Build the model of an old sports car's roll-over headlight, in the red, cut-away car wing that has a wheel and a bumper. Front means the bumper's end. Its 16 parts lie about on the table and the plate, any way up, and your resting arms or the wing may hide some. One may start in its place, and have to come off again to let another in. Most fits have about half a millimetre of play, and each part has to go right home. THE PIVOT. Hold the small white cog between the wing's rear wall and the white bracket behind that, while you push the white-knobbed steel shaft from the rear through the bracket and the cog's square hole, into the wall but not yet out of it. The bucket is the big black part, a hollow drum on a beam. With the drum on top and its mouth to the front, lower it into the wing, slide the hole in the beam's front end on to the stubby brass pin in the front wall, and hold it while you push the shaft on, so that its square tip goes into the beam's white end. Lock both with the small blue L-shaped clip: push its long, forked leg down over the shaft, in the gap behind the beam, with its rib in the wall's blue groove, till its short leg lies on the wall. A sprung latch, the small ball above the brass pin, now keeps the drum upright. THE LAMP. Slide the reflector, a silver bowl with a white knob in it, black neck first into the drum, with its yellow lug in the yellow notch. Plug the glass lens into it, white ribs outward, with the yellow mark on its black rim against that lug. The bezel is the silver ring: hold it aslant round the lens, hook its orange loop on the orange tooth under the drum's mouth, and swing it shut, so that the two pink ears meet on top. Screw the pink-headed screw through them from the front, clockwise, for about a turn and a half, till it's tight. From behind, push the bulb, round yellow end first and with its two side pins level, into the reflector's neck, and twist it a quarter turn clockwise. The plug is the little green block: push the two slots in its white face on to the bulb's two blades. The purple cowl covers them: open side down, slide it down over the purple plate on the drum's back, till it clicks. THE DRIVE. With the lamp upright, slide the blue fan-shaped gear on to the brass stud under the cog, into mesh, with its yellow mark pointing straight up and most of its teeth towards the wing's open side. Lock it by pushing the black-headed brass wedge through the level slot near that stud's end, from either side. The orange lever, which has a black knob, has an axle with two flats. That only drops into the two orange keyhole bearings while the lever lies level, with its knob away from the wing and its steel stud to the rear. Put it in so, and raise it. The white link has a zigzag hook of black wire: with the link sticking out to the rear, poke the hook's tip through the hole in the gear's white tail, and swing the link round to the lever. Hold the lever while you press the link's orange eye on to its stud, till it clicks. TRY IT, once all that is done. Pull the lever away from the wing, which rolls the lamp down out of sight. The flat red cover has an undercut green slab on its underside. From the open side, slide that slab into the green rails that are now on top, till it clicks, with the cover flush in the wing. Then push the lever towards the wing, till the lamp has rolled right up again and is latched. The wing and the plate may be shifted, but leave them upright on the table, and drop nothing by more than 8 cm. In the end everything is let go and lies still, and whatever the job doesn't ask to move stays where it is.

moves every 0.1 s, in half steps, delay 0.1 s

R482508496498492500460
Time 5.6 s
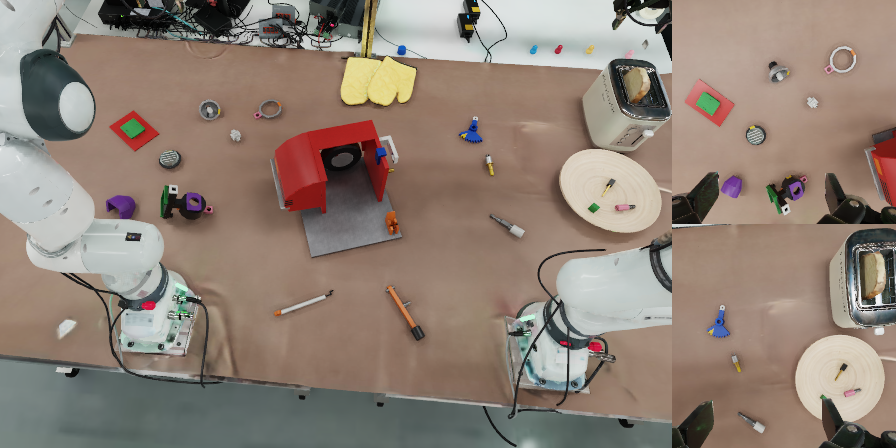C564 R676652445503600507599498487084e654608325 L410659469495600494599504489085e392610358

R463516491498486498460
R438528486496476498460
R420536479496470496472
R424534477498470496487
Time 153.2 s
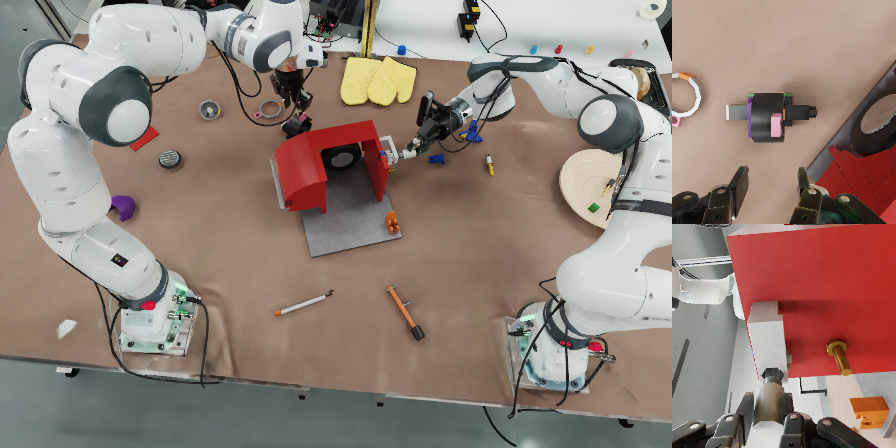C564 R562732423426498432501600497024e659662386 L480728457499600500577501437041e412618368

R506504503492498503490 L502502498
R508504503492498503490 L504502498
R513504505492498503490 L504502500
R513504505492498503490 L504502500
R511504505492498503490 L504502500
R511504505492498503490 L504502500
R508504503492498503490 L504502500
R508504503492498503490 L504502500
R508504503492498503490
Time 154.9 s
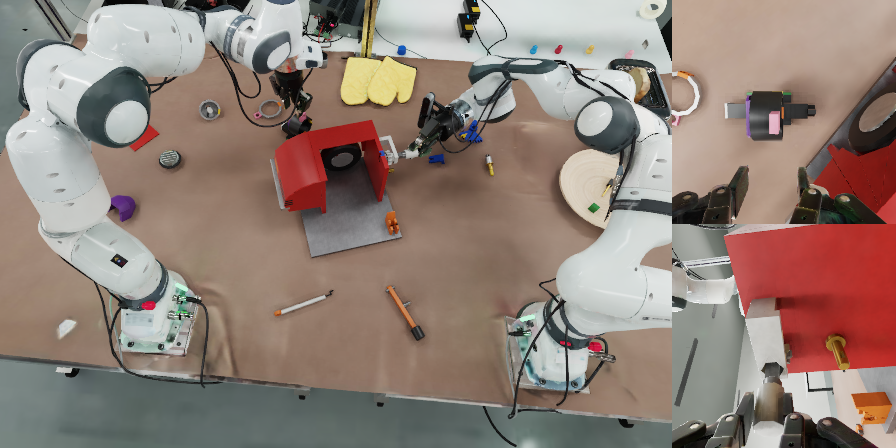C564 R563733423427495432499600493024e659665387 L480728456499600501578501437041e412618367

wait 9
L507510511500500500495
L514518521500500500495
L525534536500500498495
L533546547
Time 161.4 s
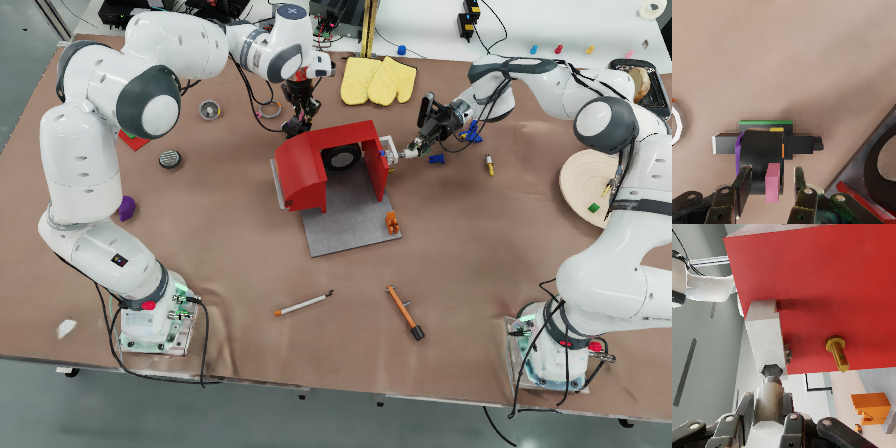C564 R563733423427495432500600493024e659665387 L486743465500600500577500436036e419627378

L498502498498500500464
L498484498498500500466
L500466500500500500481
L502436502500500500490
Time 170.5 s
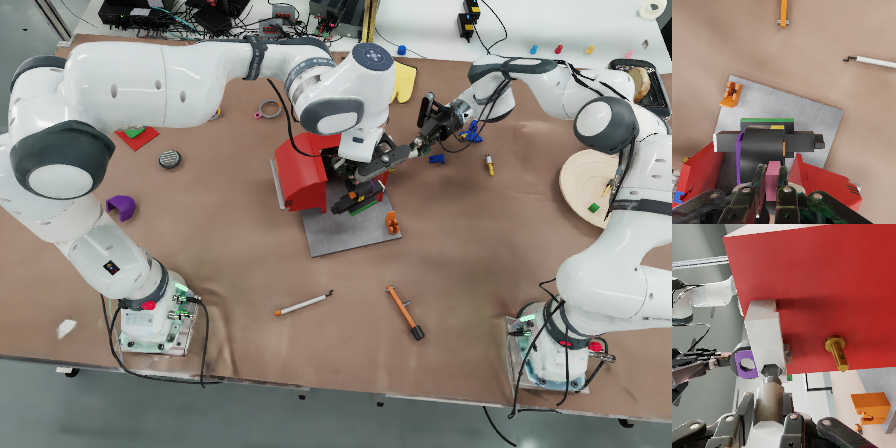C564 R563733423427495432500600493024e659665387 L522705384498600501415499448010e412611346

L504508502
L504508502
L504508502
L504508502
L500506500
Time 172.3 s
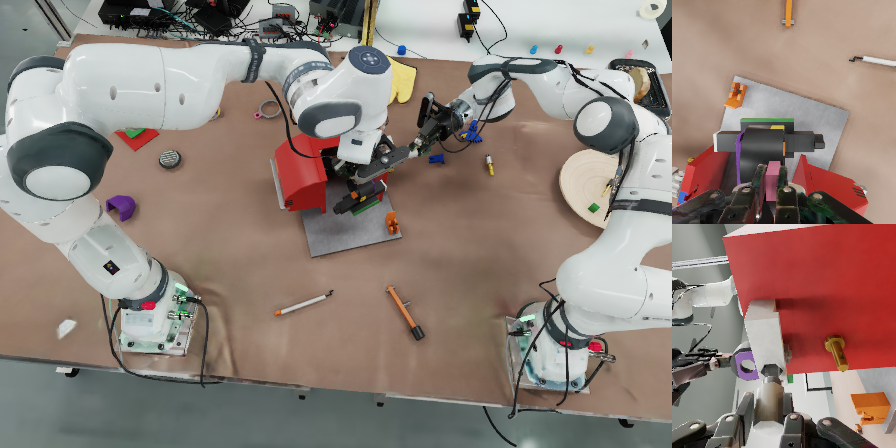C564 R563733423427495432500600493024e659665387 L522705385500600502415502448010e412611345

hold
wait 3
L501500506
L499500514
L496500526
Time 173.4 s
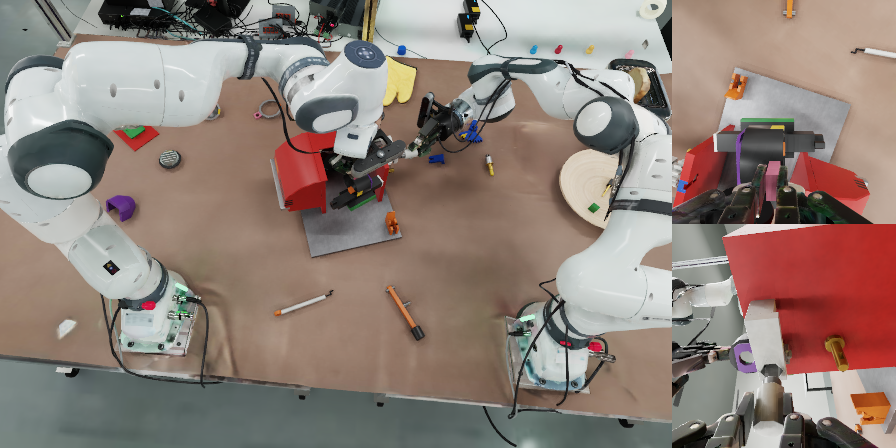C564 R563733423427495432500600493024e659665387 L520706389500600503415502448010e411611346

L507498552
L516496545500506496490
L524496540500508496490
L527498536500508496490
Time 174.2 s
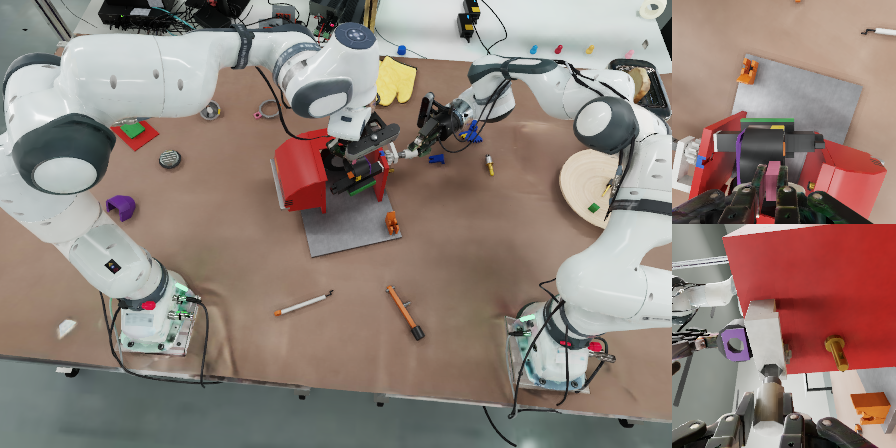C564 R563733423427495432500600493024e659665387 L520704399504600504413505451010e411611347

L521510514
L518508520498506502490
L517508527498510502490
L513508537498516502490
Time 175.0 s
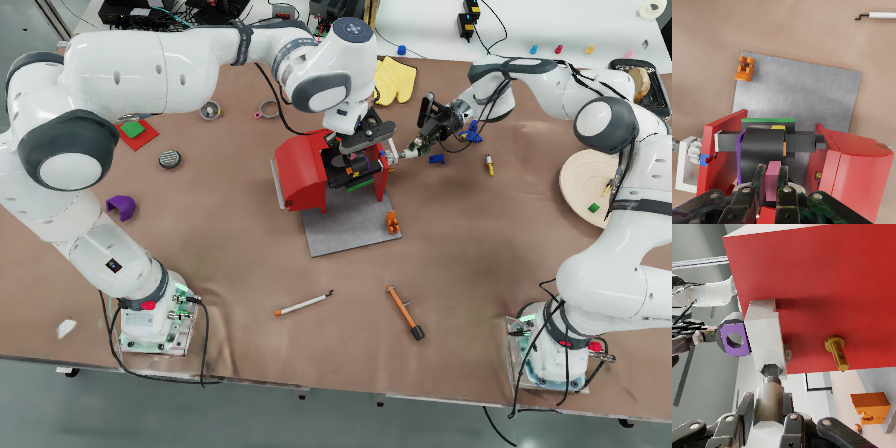C564 R563733423427495432500600493024e659665387 L519704403504600504408505461010e411611349

L510506541498516502490
L511508537498516502490
L513508533498514502490
L511508535498512502490
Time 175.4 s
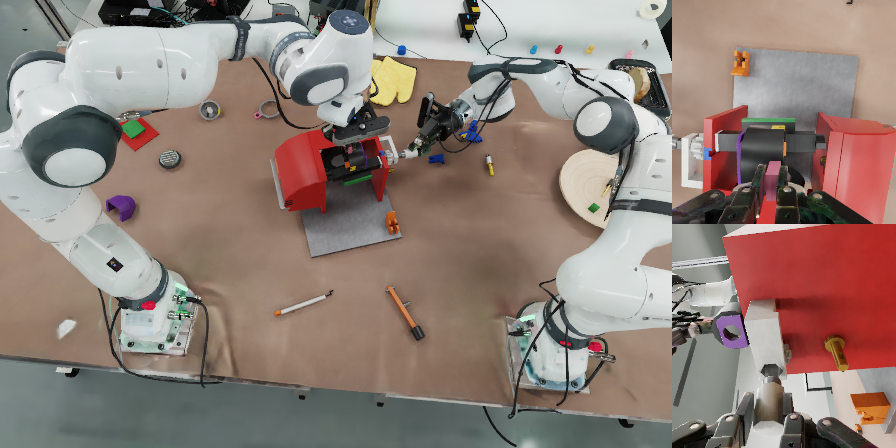C564 R563733423427495432500600493024e659665387 L518704408505600503405505470010e412612350

L511508535498512502490
L511508535498512502490
L507510530498510504490
L504510526497508506490
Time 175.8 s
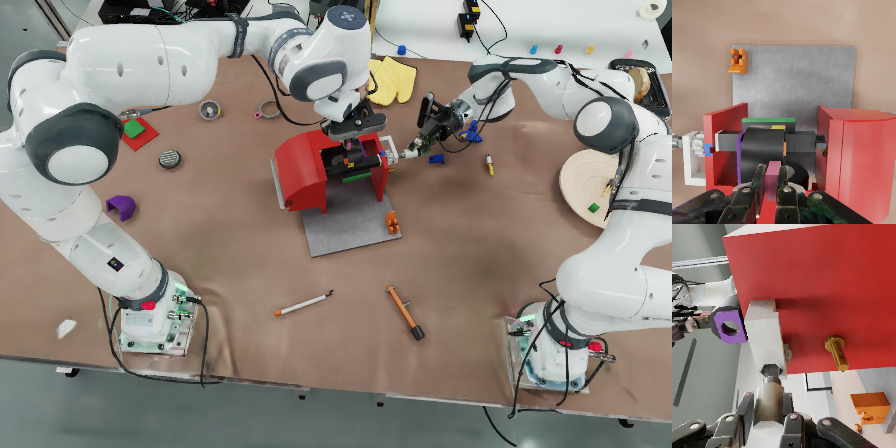C564 R563733423427495432500600493024e659665387 L518704410505600503404506474010e412612351

L506510520497504506490
L506510518497504506490
L507508515497502506490
L505508516499502506490
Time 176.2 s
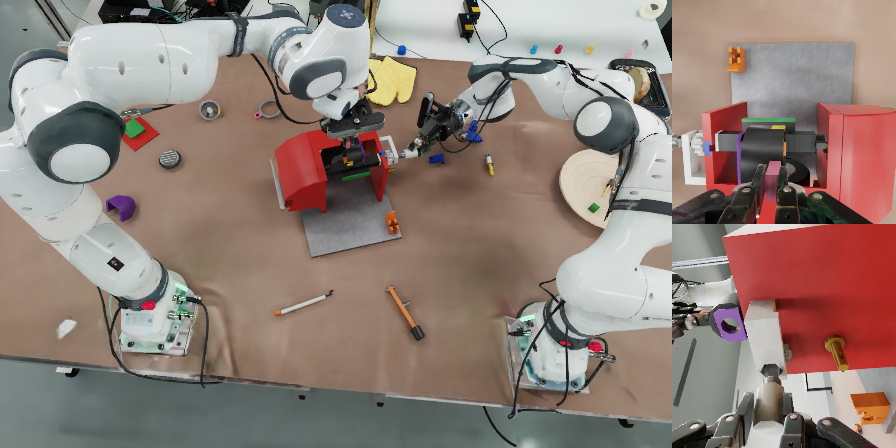C564 R563733423427495432500600493024e659665387 L517704411505600503403505476010e412612352

L505508516499502506490
L505508516499502506490
L505508516499502506490
L505508516499502506490
L505508516
L507506515
L507504511
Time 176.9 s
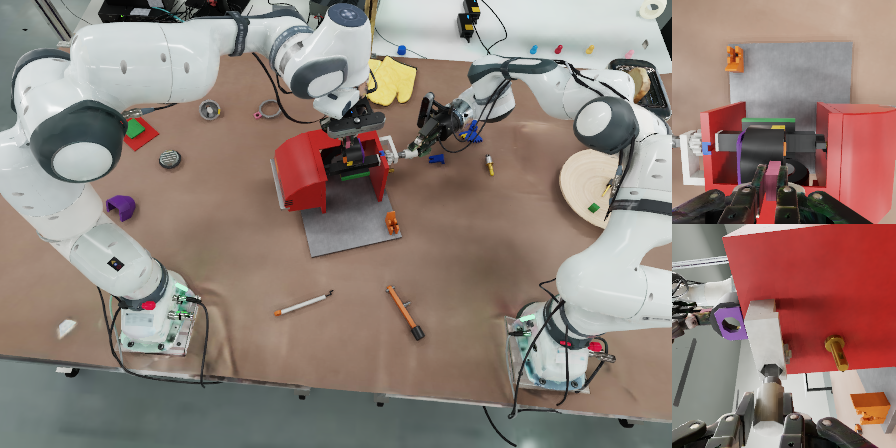C564 R563733423427495432500600493024e659665387 L517705412504600503403504477010e413612352

L507502505
hold
hold
L502496500
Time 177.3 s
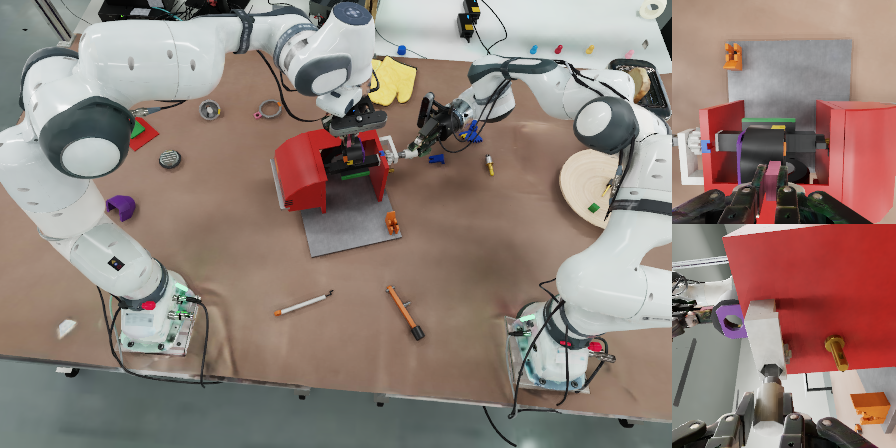C564 R563733423427495432500600493024e659665387 L518706413502600502403503477010e414613354

hold
hold
hold
hold
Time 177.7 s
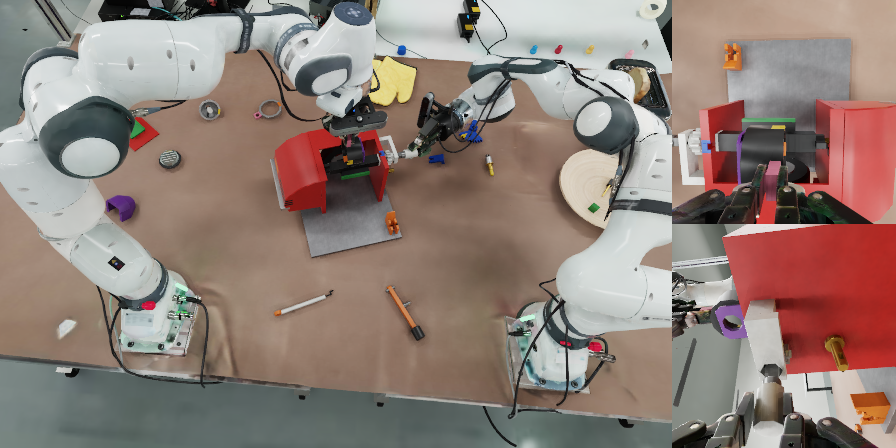C564 R563733423427495432500600493024e659665387 L518705413502600502403502477010e414613355

L500500500
L498500500
L494502499498498498490
L490502499
L486504497
L481504494
L481504490
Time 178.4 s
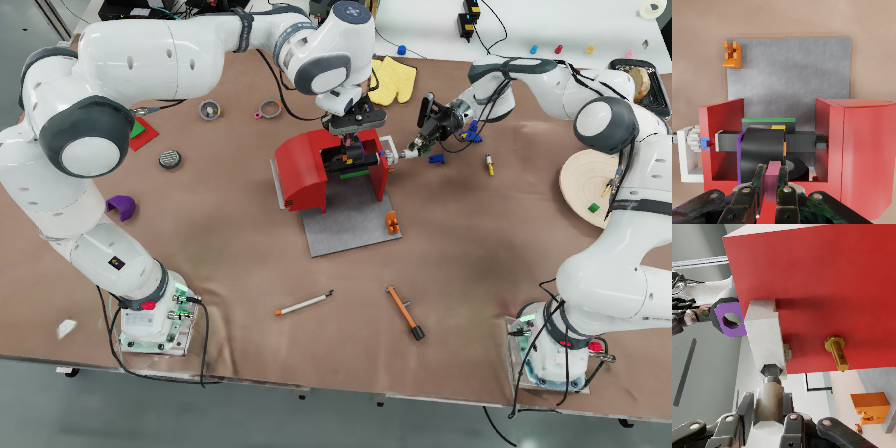C564 R563733423427495432500600493024e659665387 L517705414502600502403502477010e414613355

L479504488
L477506486498500500490
L475506486
L472506484
L472506482496500502490
L472506484
L472506484
L477506486496500500490
L481504486
L481504486
L481504486
L481504486
L481504486
L481504486
L481504486
L481504488
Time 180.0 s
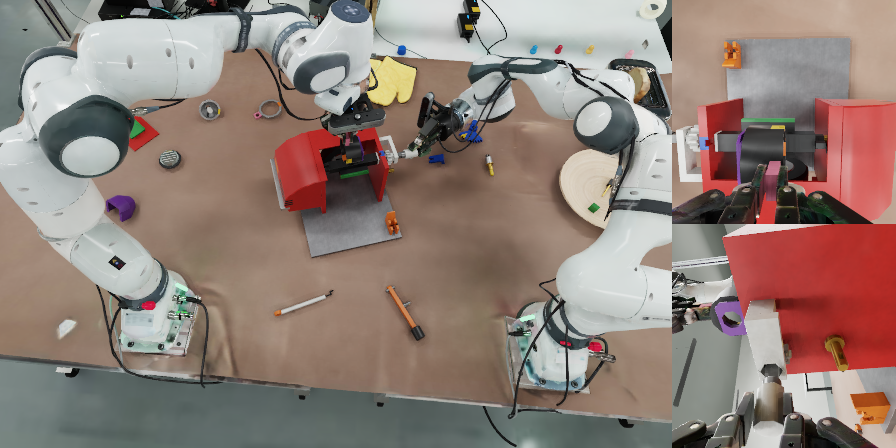C564 R563733423427495432500600493024e659665387 L517706414503600501403503477010e413613354

L483504490
L487502493
L494504497
L498504498
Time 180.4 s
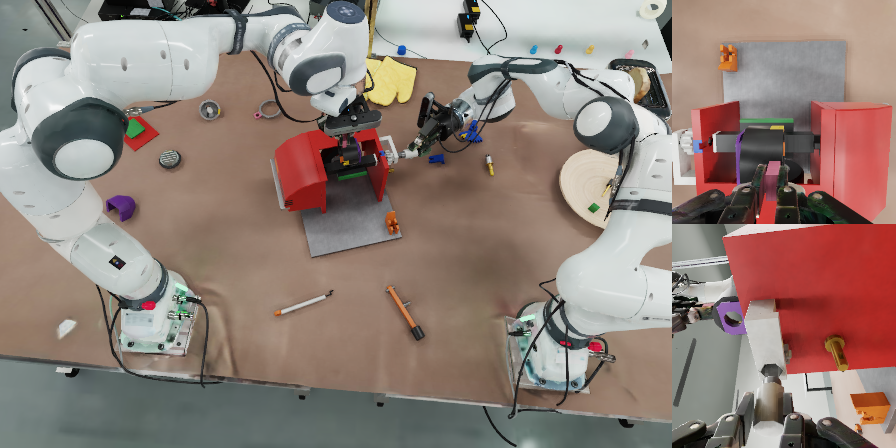C564 R563733423427495432500600493024e659665387 L515706413502600501403503477010e412612353

L498504498
L498504498
L498504498
L498504498
L498504498
L498504498
L498504498
L498504498
L498504498
L500504500
L500502500
R498500498 L504502500498500504490
R494500499 L506502499
R490498497498498500490 L506502499
R486498497 L506502499
R480498496 L506502499
R475498494 L506502499
R475498494 L506502499
R476498496 L506502499
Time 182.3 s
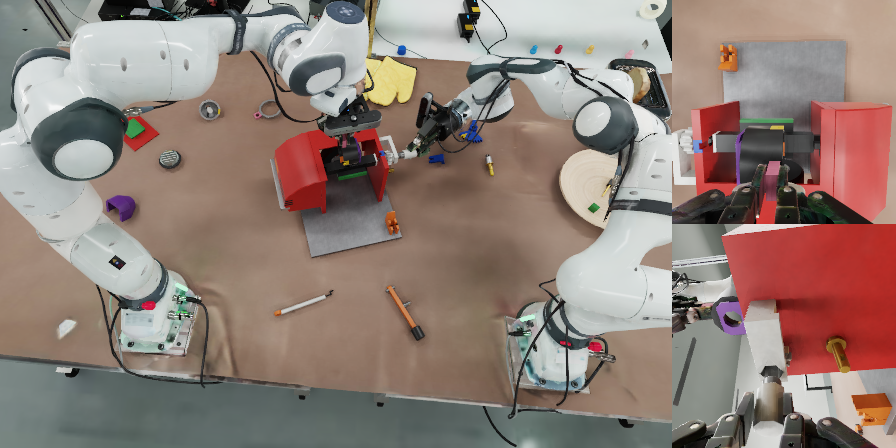C564 R562733423427495431500600494024e658665387 L515706412502600501403503477010e412612353

R478498496494498499490 L506502499
R478498498490498499490 L506502499
R480498498490500499490 L506502499
R480500498490500499490 L506502499
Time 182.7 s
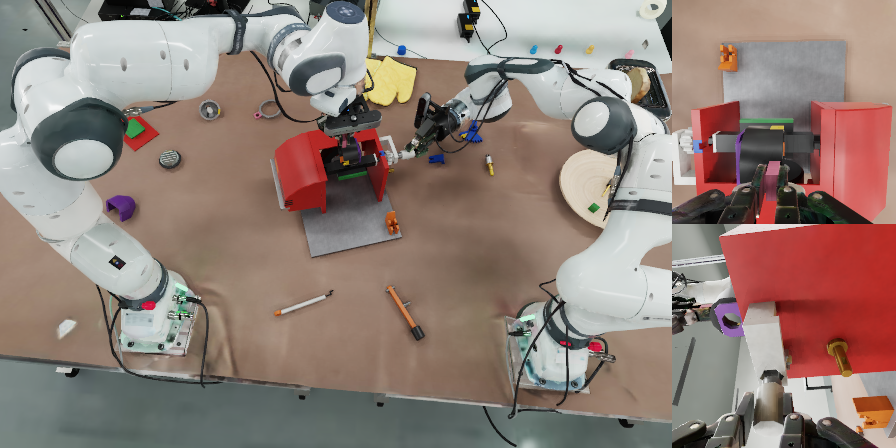C564 R561733422428496431500600493024e658664387 L515706412502600501403503477010e412612353

R482500498498500502490 L506502499
R482500498506500503490 L506502499
R480500498506500503490 L506502499
R480500498506500503490 L506502499
R480500498500500502490 L506502499
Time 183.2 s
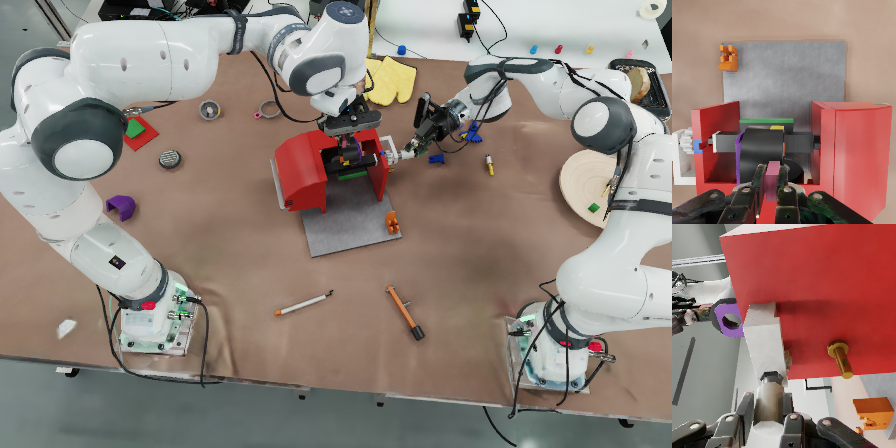C564 R560733422428496431500600494024e658664387 L515706412502600501403503477010e412612353

R482500498496500500490 L506502499
R482500498 L506502499
R482500498 L506502499
R482500498 L506502499
R482500498 L506502499
R482500498 L506502499
R482500498 L506502499
R482500498 L506502499
R482500498 L506502499
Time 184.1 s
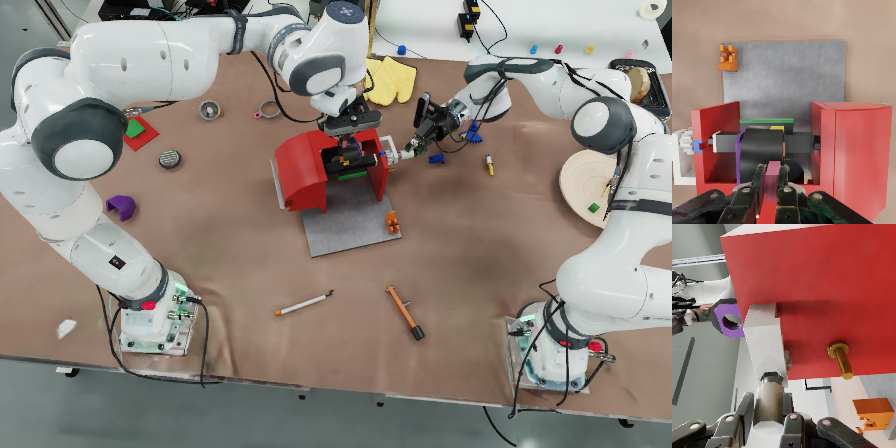C564 R560733422428496431500600494024e657664387 L515706412502600501403503477010e412612353

R482500498 L504502502
R482500498 L504500502
R482500498 L504502502
R482500498 L504502502
R482500498 L504500502
R490500499 L506502501
R496500500496498500490 L506502501
R500500502 L508502501
L508504501497498506490
L510504501497498508490
R498500502 L510504501497498508490
R498500502494498499490 L510504501499498508490
R498500502492498499490 L508504501499498506490
R496500500490498499490 L508504501
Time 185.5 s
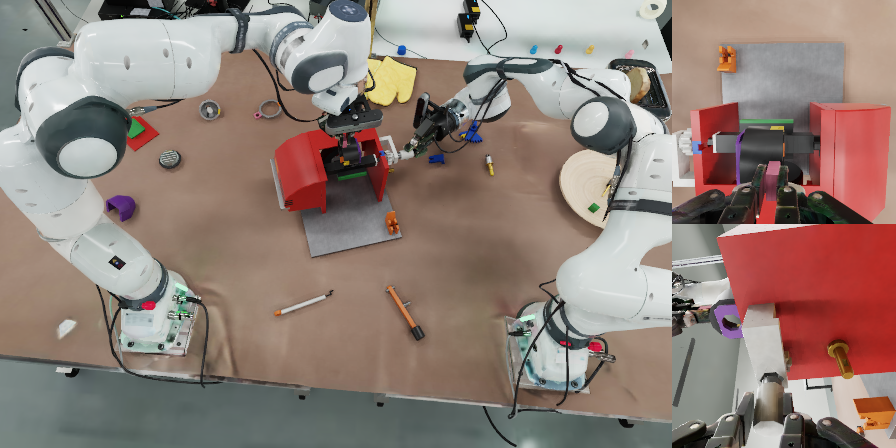C564 R560733422428496431501600493024e657664387 L515706413501600499403501477010e413613354

R494500501498498502490 L508502501
R494500501509498507490 L508502501
R492500501511498507490 L508504501
R492500499513498509490 L508502501
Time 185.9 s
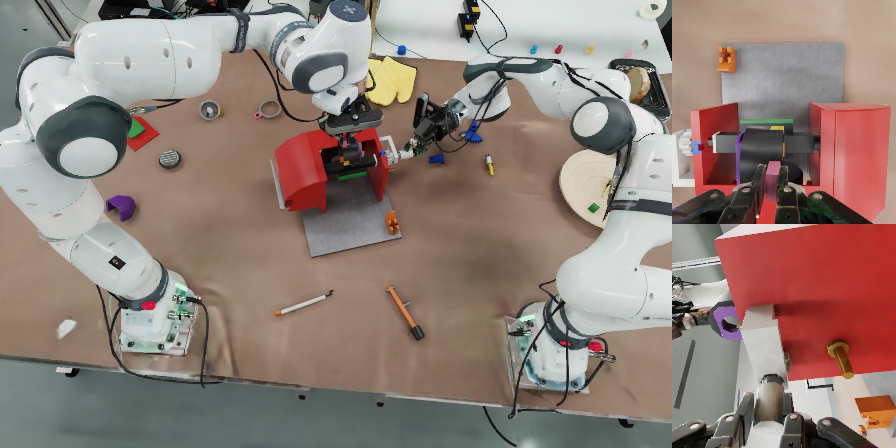C564 R559733422428496431502600492024e657664387 L515706413501600499403501477010e413613354

R494500499500500504490 L508502499
R494500499490500501490 L508502499
R492500499490500501490 L506502499
R492500499490500501490 L506502499
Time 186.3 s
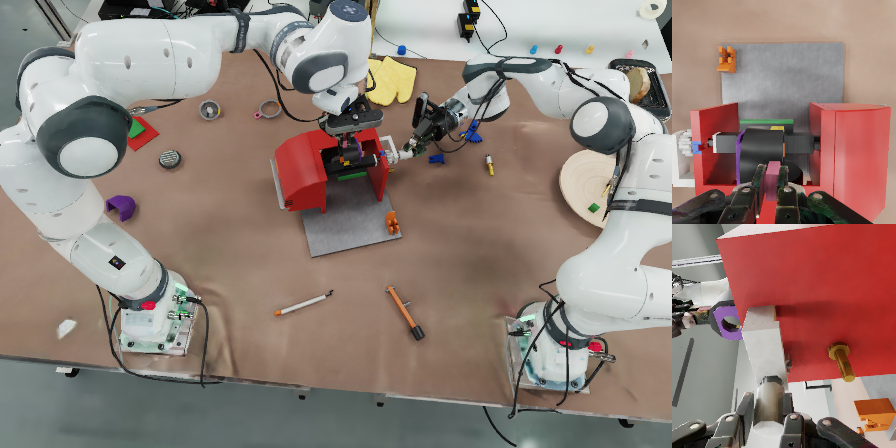C564 R559733422428496431501600493024e657664387 L515706413501600499403501477010e413613354

R492500499498500504490 L506502499500498504490
R490500499505500506490 L506502499
R490500499503500506490 L504502500
R490500499500500504490 L504502500
R490500499 L504502500
R490500499 L504502500
R490500499 L504502500
R490500499 L504502500
R490500499 L504502500
R490500499 L504502500
R490500499 L504502500
R490500499 L504502500
R490500499 L504502500
R490500499 L504500500
R490500499 L504502500
R490500499 L504502500
R490500499 L504502500
R482500496496500504490 L502500500500498502490
R473500494494500503490 L502500500500498500490
R473500494500500504490
R473500494507500505490
R471500493500500504490
R469500493496500502490
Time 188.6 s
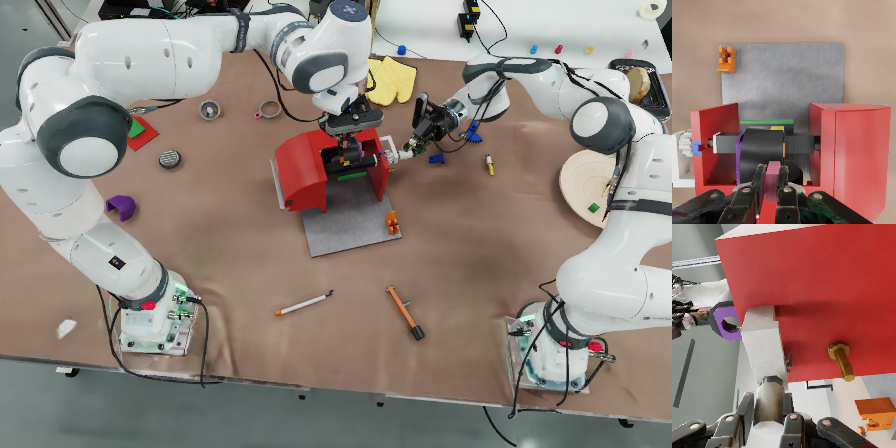C564 R559733422428496431502600493024e657664387 L515706413501600499403501477010e413613354

R467502495494500503490
R466502497492502501490
R465502495496500502490 L502500500500498500518
R465500491500500504490 L502500500500498500518
R471498491502498504490 L502500500500498500518
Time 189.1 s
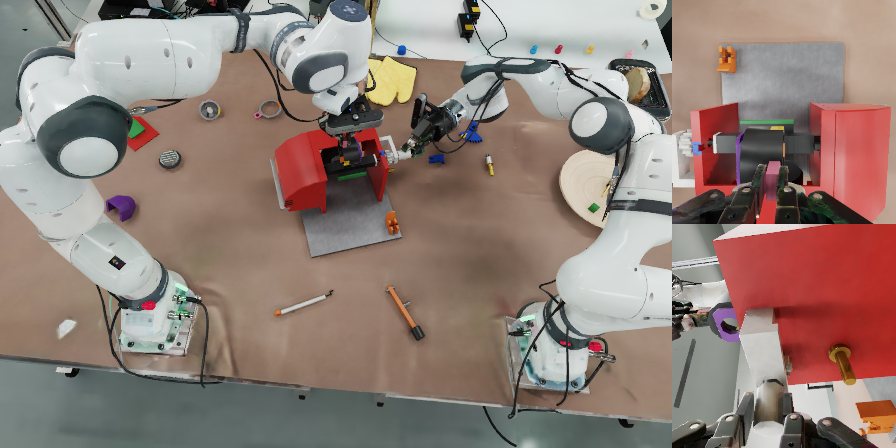C564 R557733422428496431501600492024e656665387 L514706412500600498403499477020e413613354

R477496490507498505490 L511494505502498496508
R473496494500500504490 L517490508503498494500
R472496499494502503490 L517490510503498494500
R472498497498500504490 L517490510503498494500
R473498494504500504490 L517490510503498494500
R473498494502500504490 L517490510503498494500
R473498494500500504490 L517490510503498494500
R473498494 L517490510503498494500
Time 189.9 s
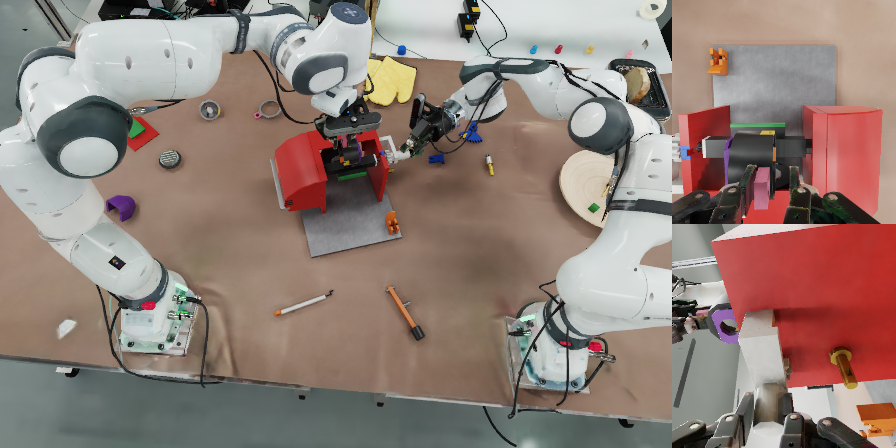C564 R557733422428496431501600492024e656665387 L514707411499600498403498477028e413613354

R473498494 L515490509504498496500
R473498494 L511492505
R473498494 L508496503
R473498494 L506498501
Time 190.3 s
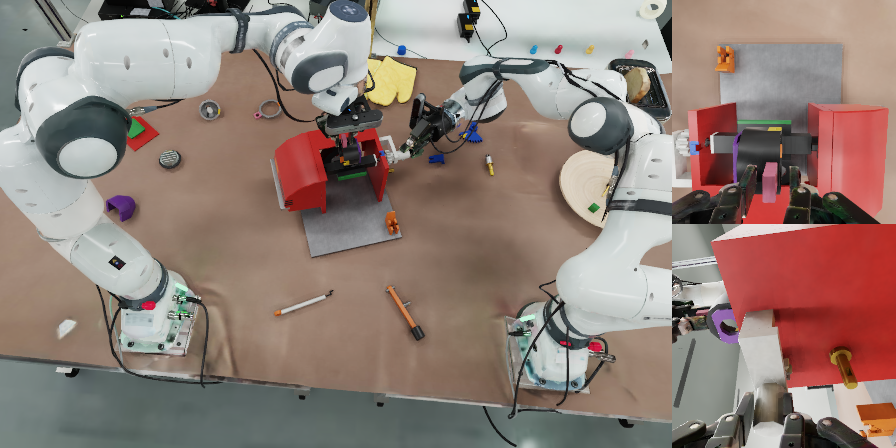C564 R557733422428496431501600492024e656665387 L515706412501600499403500476028e413613354

R473498494 L506500501
R473498494 L506500501
R473498494 L506500501
R473498494 L506500501
R473498494 L506500501
R473498494 L506500501
R473498494 L504502502
R473498494 L504502500
R473498494 L504504500
R473498494 L504504500
R486500497500500502526 L504490500
R500500498500500500526 L504478500
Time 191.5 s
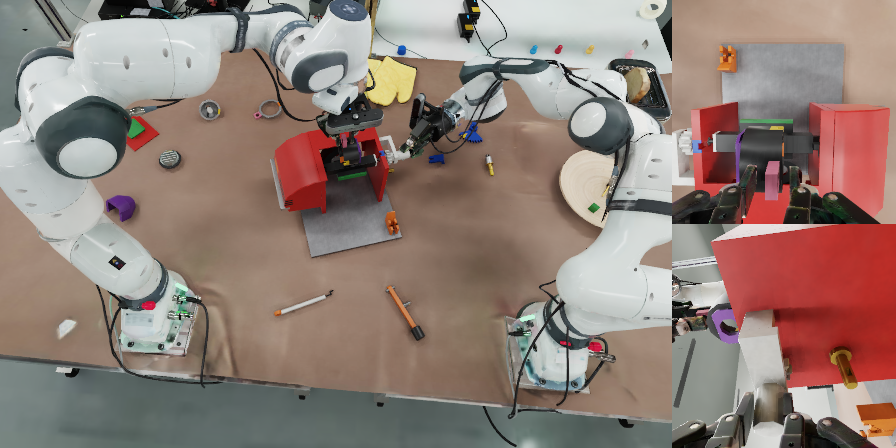C564 R557733422428496431501600492024e656665387 L515705412501600499403501476028e413613354

R500500498500500500526 L502454500
R500500500500500500520 L498434498
R517502514500502500507 L492432497498490500512
R531504527 L488434497498478500512
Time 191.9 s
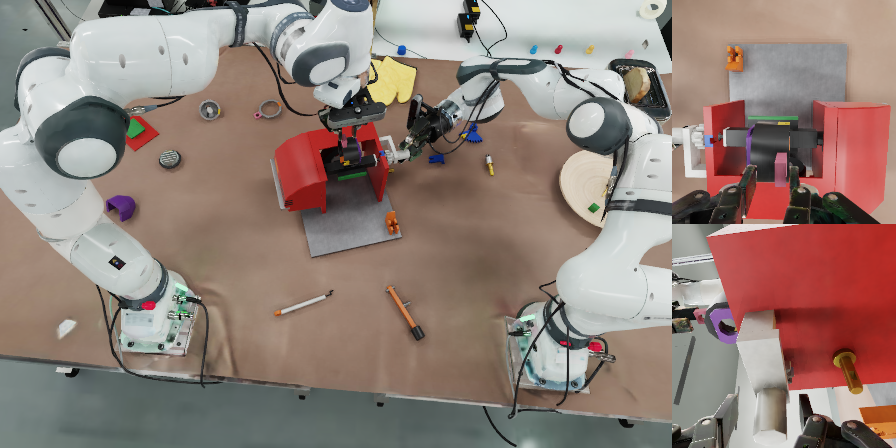C564 R555732420429495430501600492050e655665387 L517700413503600500403503475029e413613354

R555506547 L482454498496462498511
R574508561 L474470500496454498500
R594514564512502501500 L467486507496448498500
R606522558522502502500 L461496510496446498500
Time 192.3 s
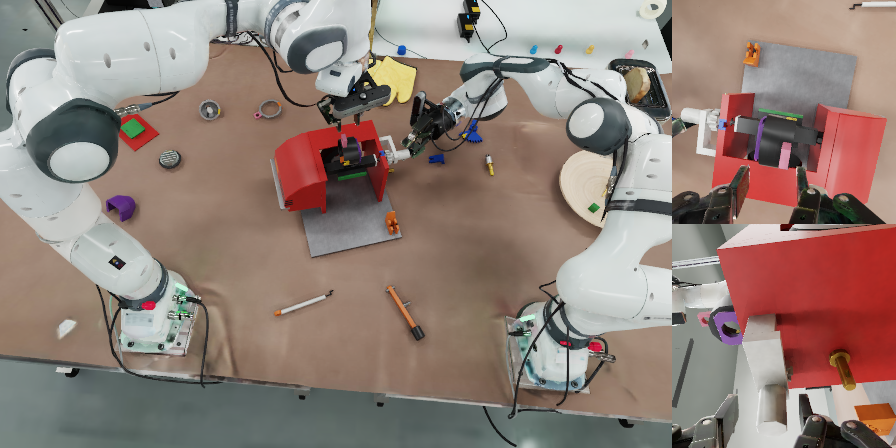C564 R559733424428497431502600494050e656665387 L517692414505600502409505458040e411612352

R611530546538502502500 L453506510496446496500
R612534534549502504500 L447510513496446496500
R611536524556500503500 L441516517497446494500
R610534518560502498500 L438518520499444494500
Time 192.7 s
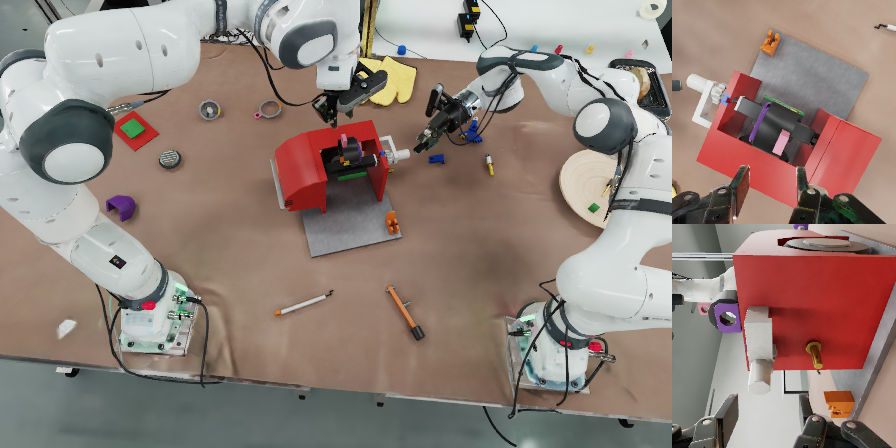C564 R571737431426507433500600510050e661665387 L512691417506600501424505435040e409611350

R609532510562502498500 L434522522499444494500
R611530504562502496500 L430524523499444494500
R614530497562502496500 L426528525499444492500
R616532495560504494500 L422532525499444492500
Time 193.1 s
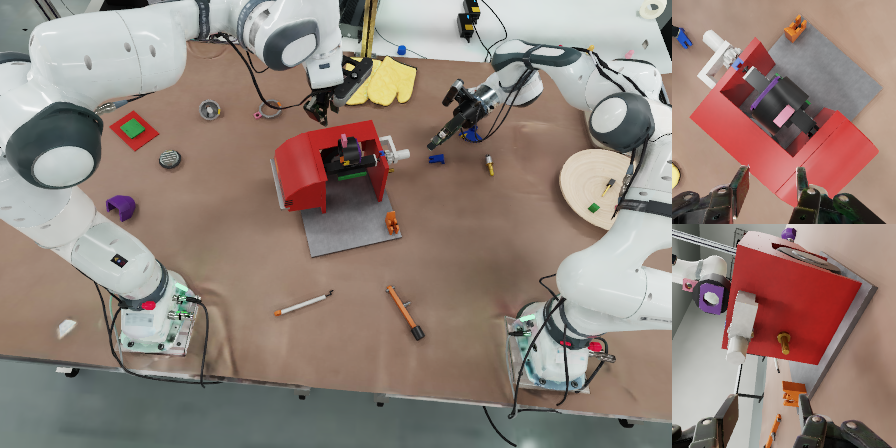C564 R583742436425524439499593538050e665658384 L505694421509600503446507416040e405609347

R618532495560504494500 L418536528499446492500
R620532493560504494500 L416538528499446494500
R620532493560502496500 L414538530499446494500
R618532491560502494500 L414540530499444494500
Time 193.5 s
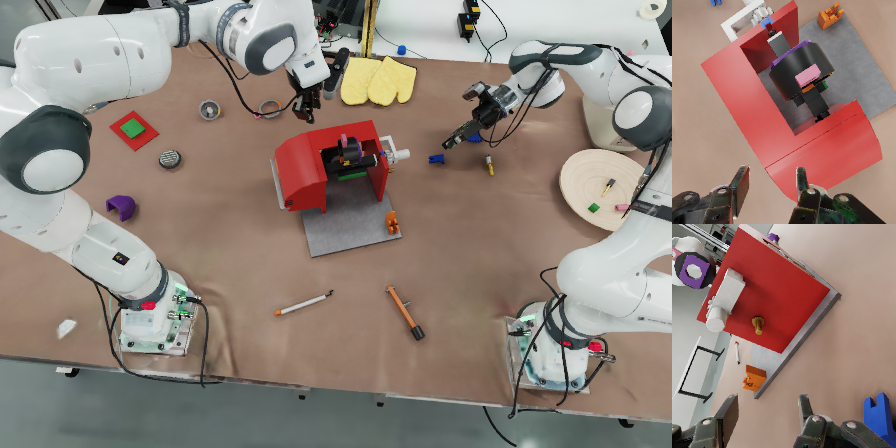C564 R595747439422540451501578563050e670648378 L495698427511599505472508404040e401608344

R618530493560502494500 L412542530501444492500
R616530493560502494500 L410544530501444492500
R589516490544500496500 L433532516499462494500
R585514490542502496500 L433532516499462494500
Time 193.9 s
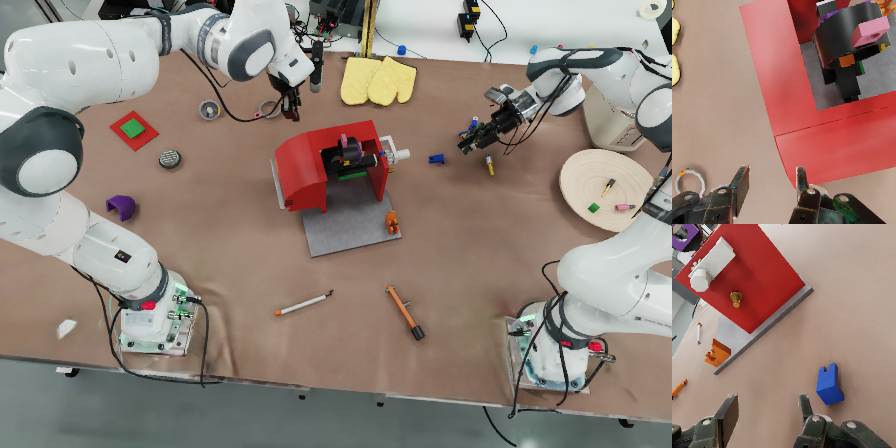C564 R610754440422554467503555584050e674640371 L482705435512599509503509400040e398608342

R584514496546504498500 L432534520499460494500
R568508498538504498500 L445528515501468494500
R574508497540504500500 L436534520499464494500
R580506501544504500500 L432536522499460494500
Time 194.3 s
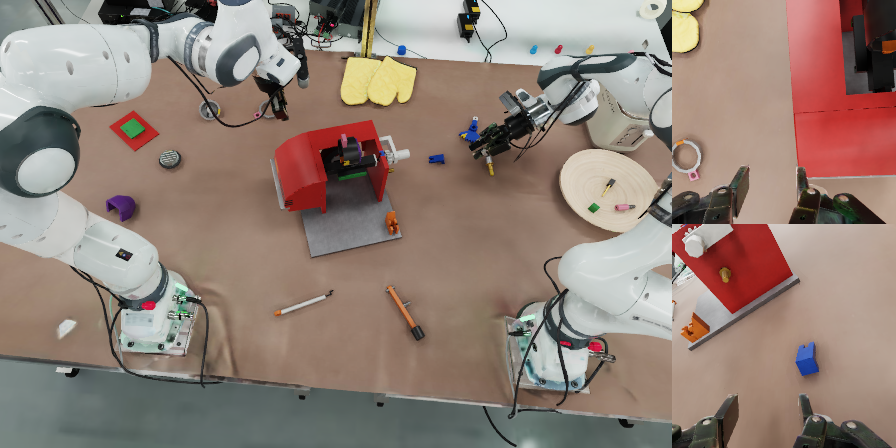C564 R618757441423559477504540591050e676636367 L475709438513599511519508402040e397607341

R568504502538504500500 L441530517499466494500
R576506499540506500500 L436534520501464494500
R580506501544506500500 L432536522501460494500
R568504500538504500500 L441530516499468494500
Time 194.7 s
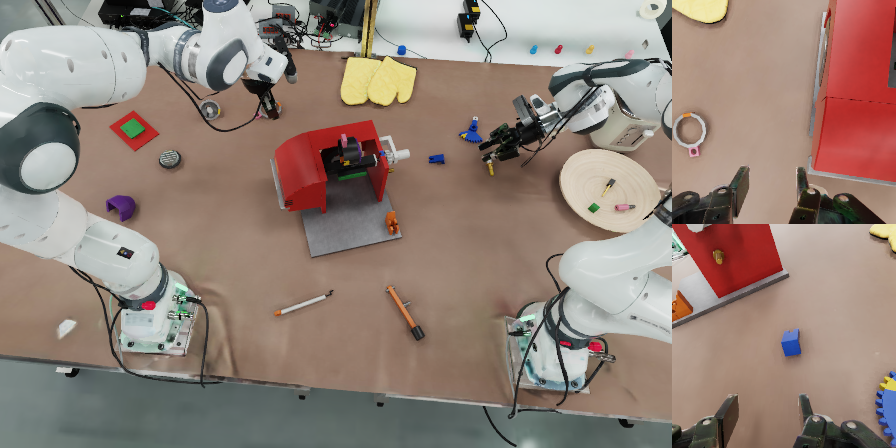C564 R627760443422562492506520598050e679634363 L466714444514598514540507409040e396607341

R566502496534504499500 L435534518499464494500
R560500498532504499500 L432538522499460494500
R548496500526504500500 L443532517501466494500
R536490497518502498500 L440538520501464494500
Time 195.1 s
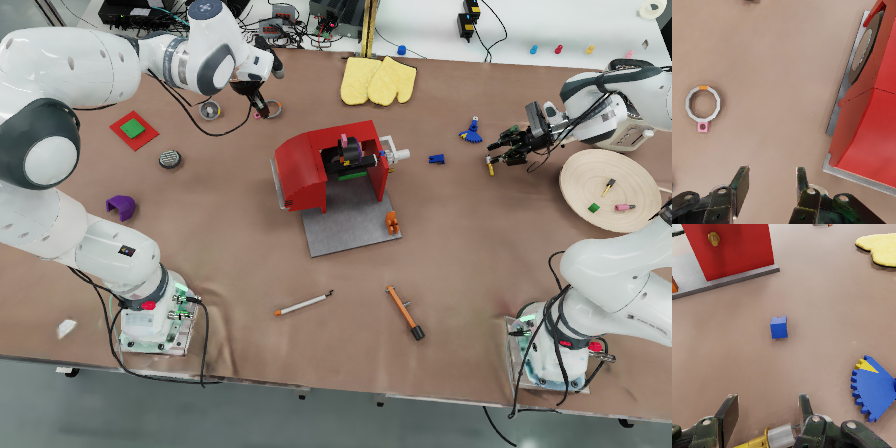C564 R634763443422562501507507600050e682633361 L458718448514598516555506417040e395607342

R526488496512502499500 L436544524499462494500
R520486496508502497500 L448538519499468494500
R518486496508502497500 L444544525499464494500
R520486496506502497500 L443552531499460492500
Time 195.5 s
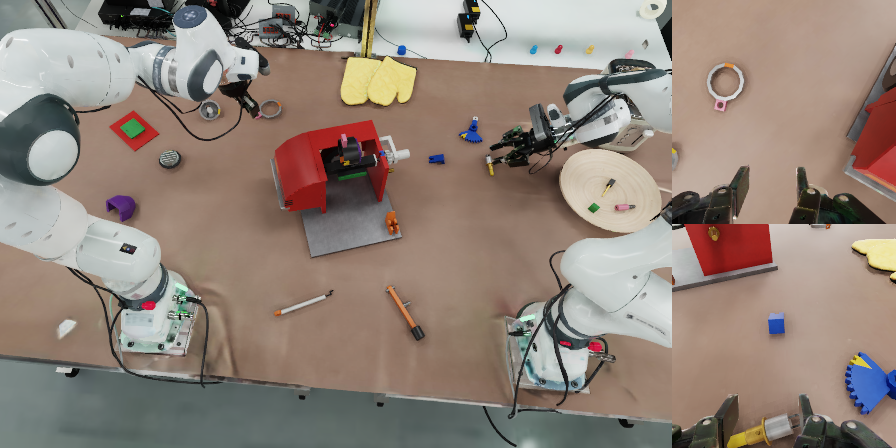C564 R635763443422562504507503600050e683633360 L448722452513597520571505430040e395607343

R520484494506502499500 L456546524499468494500
R522484494506502499500 L448554529499464494500
R522486494506502499500 L445558533499460492500
R522486494506502499500 L458548526499470494500
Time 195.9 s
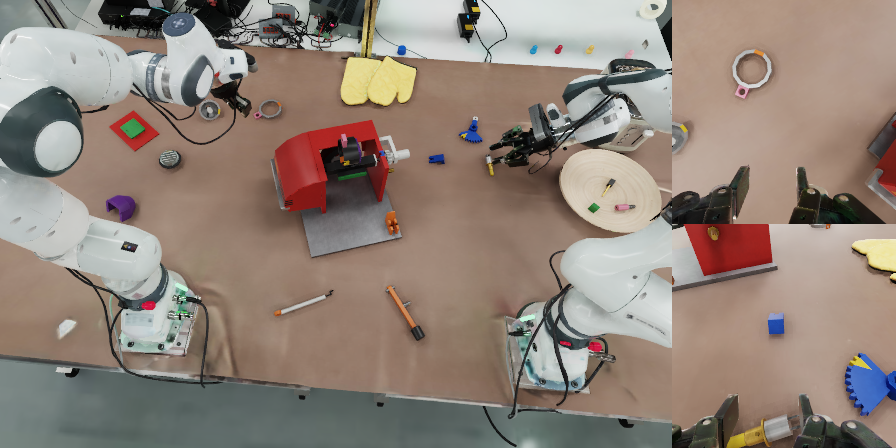C564 R635763443422562504507503600050e683633360 L441728457513596523584502445040e395608346

R522486494506502499500 L450552527499466494500
R522486494506502499500 L448554529499460492500
R522486494 L441558534499452490500
R520486494 L435564536499450490500
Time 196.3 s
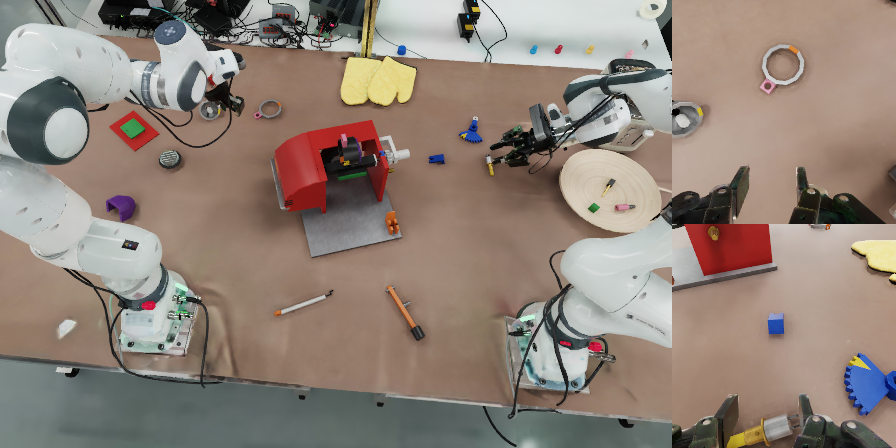C564 R635763443422562505507502600050e683633360 L434732461512596526592499461040e395609350

R514488495 L437566534501450490500
R504492496 L441566534501450490500
R498496498 L446564529501450490500
R494500501 L450562527501450492500
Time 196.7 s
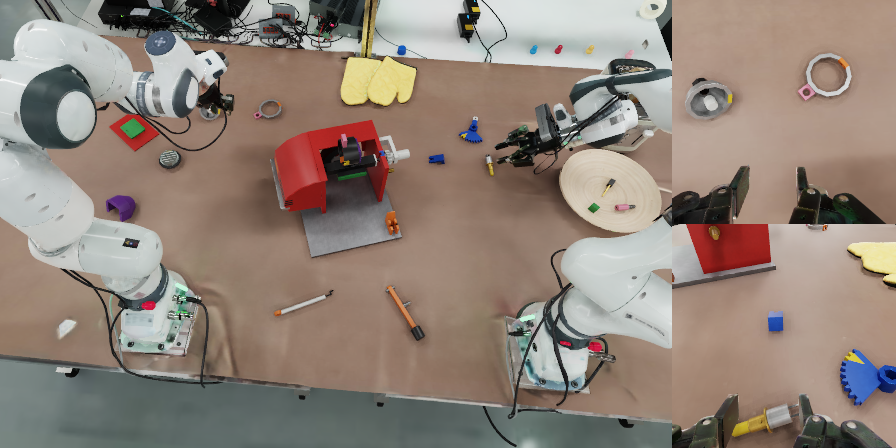C564 R638761443422562507508500600050e683631358 L425739466511595530599492487040e394610356

R494502501 L454560524503450492500
R496502502 L460556522503452492500
R496502502 L473544513501466494500
R496502504 L483542508501468494500
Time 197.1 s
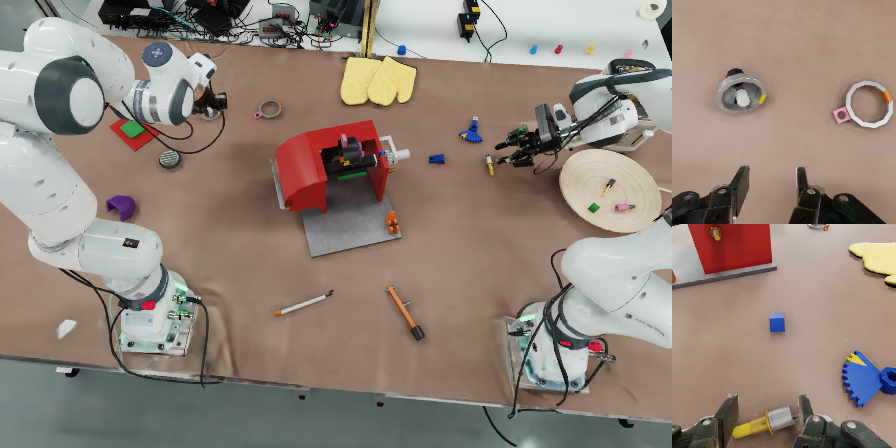C564 R638761442422563506508500600050e683631358 L417747471507594535598486517040e394612363

R496502504 L487536507501470494500
R496502504 L489534507504472496500
R496502504 L490534505504474496500
R496502504 L492534501504474496500
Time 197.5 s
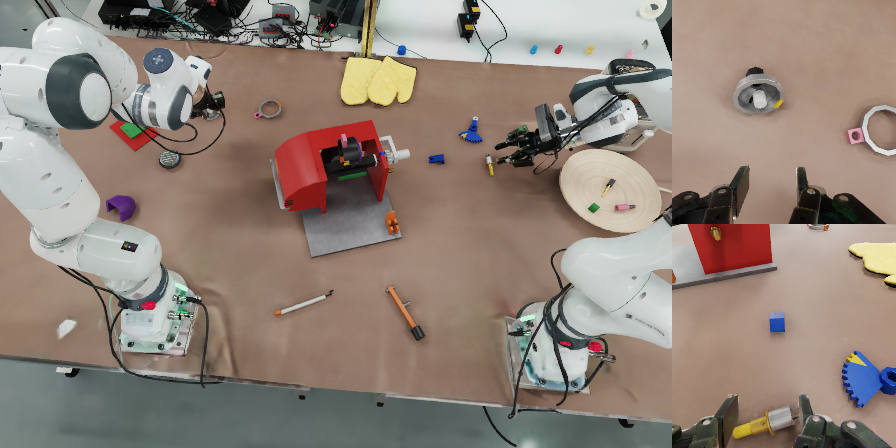C564 R638761442422563506508500600050e683631358 L415749473505593537593482533040e396614366

R498502504 L494534499502474496500
R498502504 L494532499502480498500
R498502504 L496532498502480498500
R498502504 L496530498504478496500
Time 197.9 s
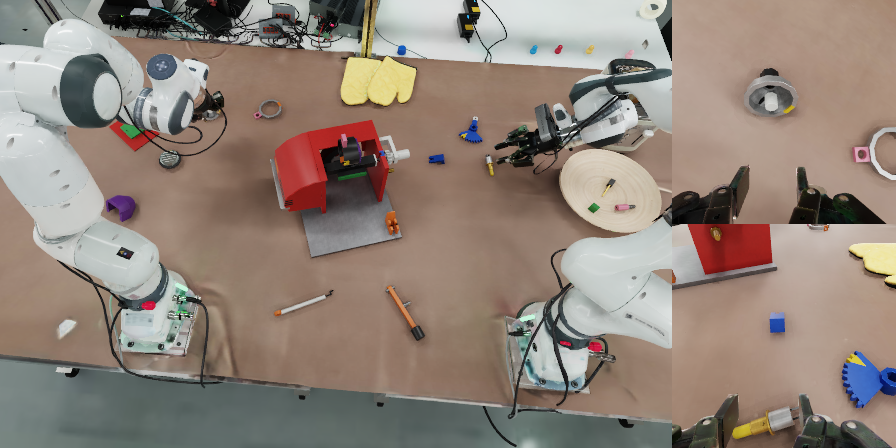C564 R638761442422563506508500600050e683631358 L414752473503592539586478546040e399615368

R498502504 L496528496502484498500
R498502504 L497524494500492500500
R498502504 L497520492
R498502504 L497514494
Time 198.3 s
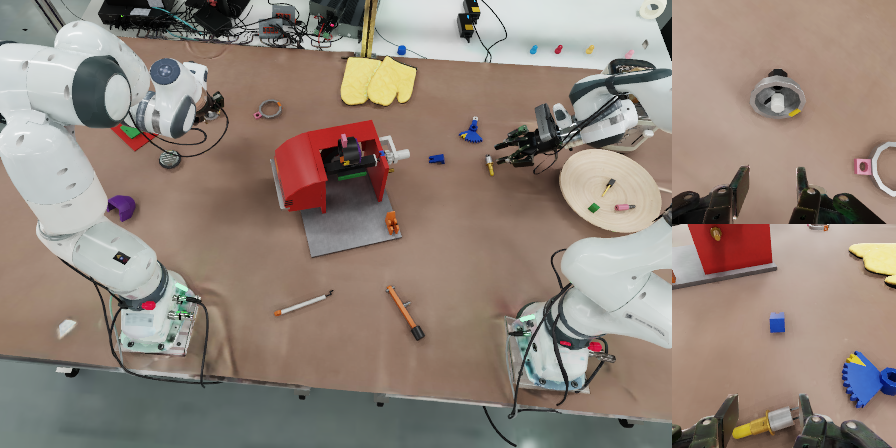C564 R638761442422563506508500600050e683631358 L413753474502591540582475552040e401616370

R498502504 L497514494
R498502504 L499514494
R498502504 L499514494
R498502504 L499514494
R498502504 L499514494
R498504502 L499514494
R500504502 L499514494
R500504502 L499512494
R500504502 L500510496
